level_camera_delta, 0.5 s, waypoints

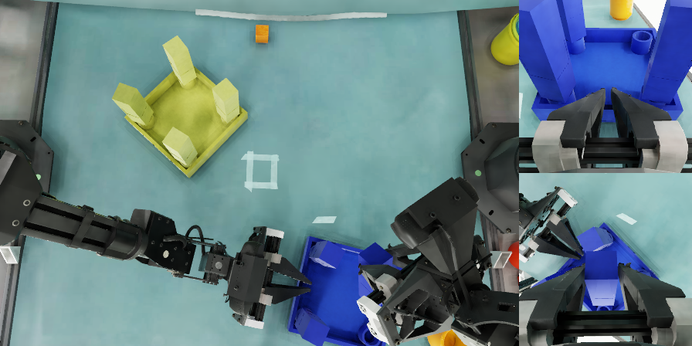R 157 475 -17, -35 91 23, 84 19 51, 30. L 78 627 -54, 92 34 -22, -23 0 -97, 5. Camera 668, 1 98 21, 100 -1 0

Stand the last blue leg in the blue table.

R504519438522478507487 L493514503501500504499
